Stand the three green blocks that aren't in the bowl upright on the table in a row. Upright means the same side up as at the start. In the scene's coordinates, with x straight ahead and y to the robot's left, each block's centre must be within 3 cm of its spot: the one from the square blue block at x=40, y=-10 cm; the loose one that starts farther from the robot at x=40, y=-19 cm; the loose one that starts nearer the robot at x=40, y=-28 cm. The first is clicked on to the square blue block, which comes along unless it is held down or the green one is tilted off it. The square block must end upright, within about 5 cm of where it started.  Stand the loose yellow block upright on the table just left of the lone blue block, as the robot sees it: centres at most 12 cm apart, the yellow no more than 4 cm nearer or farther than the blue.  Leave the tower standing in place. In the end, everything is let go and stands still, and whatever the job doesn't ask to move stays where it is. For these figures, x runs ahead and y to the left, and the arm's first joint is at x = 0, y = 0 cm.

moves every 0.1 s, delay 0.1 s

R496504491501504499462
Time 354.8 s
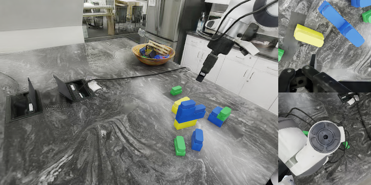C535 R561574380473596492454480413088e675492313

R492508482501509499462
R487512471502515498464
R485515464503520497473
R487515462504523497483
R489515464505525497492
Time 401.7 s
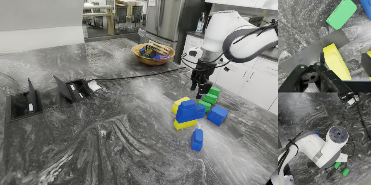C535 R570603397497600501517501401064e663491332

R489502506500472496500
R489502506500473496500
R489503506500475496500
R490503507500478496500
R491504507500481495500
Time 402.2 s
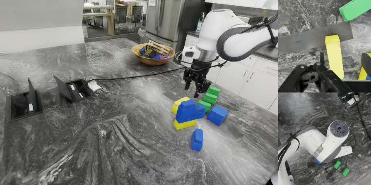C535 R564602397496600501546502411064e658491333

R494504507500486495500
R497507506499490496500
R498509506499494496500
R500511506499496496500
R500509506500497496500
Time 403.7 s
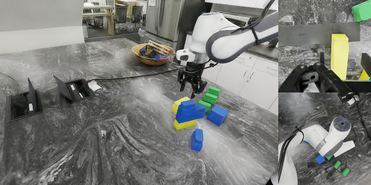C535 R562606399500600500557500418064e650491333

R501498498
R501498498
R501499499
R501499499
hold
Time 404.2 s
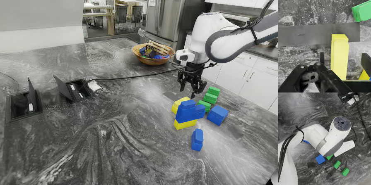C535 R562605399500600500557500418064e650491333

hold
hold
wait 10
R500511499
R500521498
R499531499
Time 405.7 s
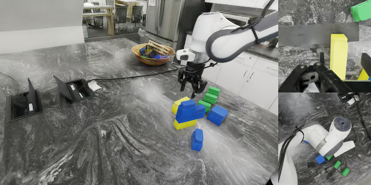C535 R562606398500600499557499418064e649491333

R497539503
R496540506
R495539508504500499500
R495532509504500499500
R494525509504500500500
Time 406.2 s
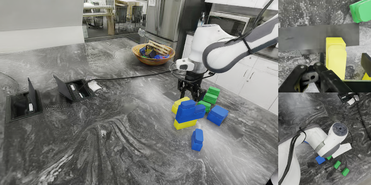C535 R563617396501600497557497418064e645492333

R494517509503500500460
R495511509503500501460
R495508509503500501460
R495506509503500501460
R496506509503500501460
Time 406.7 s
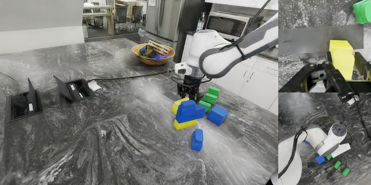C535 R563620396501600497557497418033e641493332

R496507509503499501466
R497497507503499500468
R498487506502500499468
R499477506502500499468
R499467505
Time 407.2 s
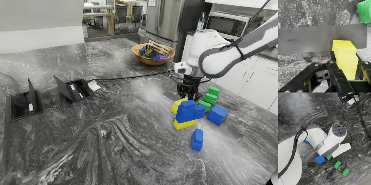C535 R561619398499600499557500418032e642492333

R502471502
R504477500
R505485498
R506491499
R506493499501502497490
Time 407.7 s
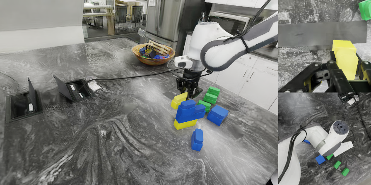C535 R561613399499600499558500418032e645492333

R505494499
R502495499
R500497499
hold
hold
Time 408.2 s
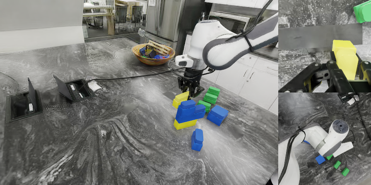C535 R562611399500600500556500417032e647492333

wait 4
R500487496500502500490
R499474492500506500490
R498453485500511501490
R498438479500514502490
R499433474500516502490
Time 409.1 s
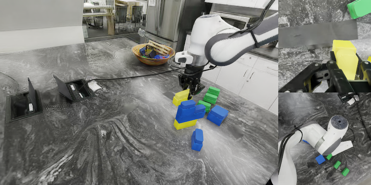C535 R561602396502600501549500413032e652491333

R501434472499517502490
R502444471499517502490
R502453471500516502490
R502464469500515501490
R501470466500515500490
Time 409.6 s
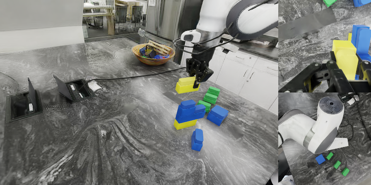C535 R560581384500600500530500405032e666491332

R500478462500515500490
R499483460500515500490
R499491458500516500490
R500498455500516500490
R500507453500516500490
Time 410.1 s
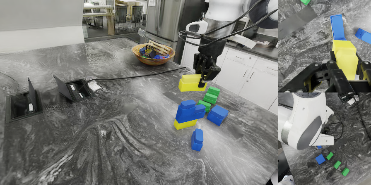C535 R559573369501600501510501401032e672492329

R501512452499516501490
R501518452498516501490
R500521453498516502490
R498526454497516503490
R495529455497516503490
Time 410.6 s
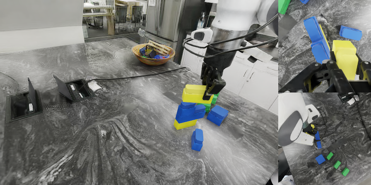C535 R559577353503600503490503401032e674492327

R495533457497516504490
R494535458497515504490
R495538460497515503490
R495540461497515503490
R494542462497515503490
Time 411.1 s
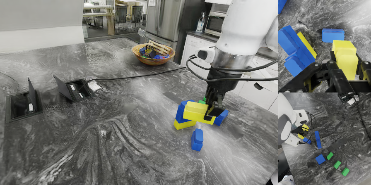C535 R559587339502600503472504404032e674492325

R492543462497515503490
R492545462496514502490
R491546461496514502490
R491547463496513501490
R491548464497513501490
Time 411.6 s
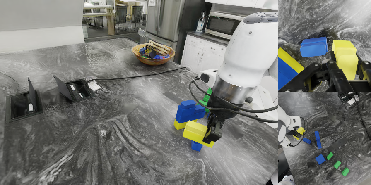C535 R558600327501600502456503410032e670491323

R492549469497511501490
R493547473497509501490
R494538480497507501490
R495534487497505501490
R496529491497503501490
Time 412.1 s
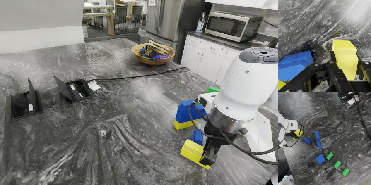C535 R557613319501600503447503415032e662490321

R497525493496502501490
R497523493496502501490
R497521494497502501490
R498520494497501501490
R498520495497501501490
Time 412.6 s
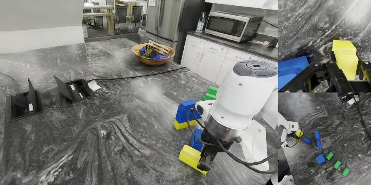C535 R556618319501600503447503415032e657490321

R500515498497501501532
R501510501497501501532
R501507501497501501532
R501507501497501501525
R501507501497501501517
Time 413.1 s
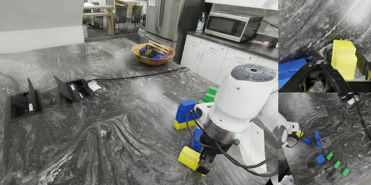C535 R556619319502600502447503415056e656490321

R501507500497501502508
R501507500497501501500
R501506500497501501500
R500505501
R499503501
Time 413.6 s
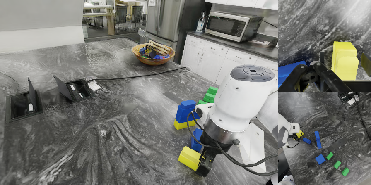C535 R557621318501600500445501416064e656490321

R499502501
hold
hold
hold
hold
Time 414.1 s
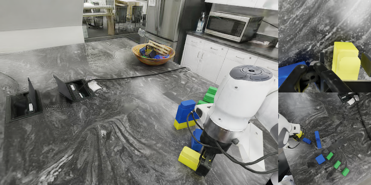C535 R557621319500600499446500416064e657490321

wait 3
R499485500
R499471500
R499451500
R503435500
R506437499
R508446499
R510465499
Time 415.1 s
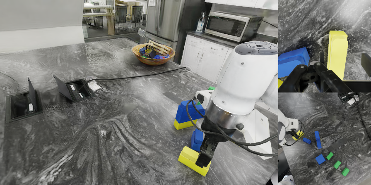C535 R554605319499600499446499416064e663490321

R511481500
R510491500
R509495500
R509496500
R509496500
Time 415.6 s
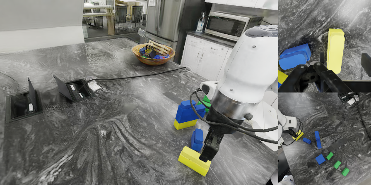C535 R555601319499600499446499416064e667490322

R507495500
R504495500
R502495501
R501497501
hold
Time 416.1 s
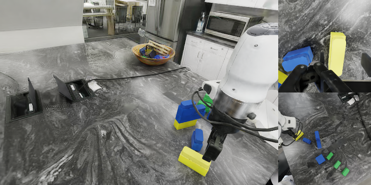C535 R557600319501600499446500416064e668490322

hold
hold
hold
hold
hold
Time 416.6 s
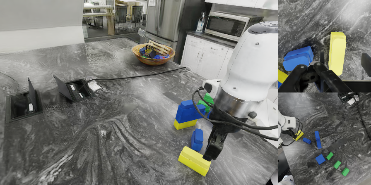C535 R557600319501600499446500416064e669491322

hold
hold
hold
hold
hold
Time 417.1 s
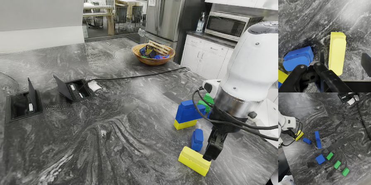C535 R557600319501600499446500416064e669491322

hold
hold
hold
hold
hold
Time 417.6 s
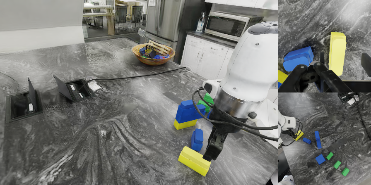C535 R557600319501600499445500416064e669491322

hold
hold
hold
hold
hold
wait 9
done
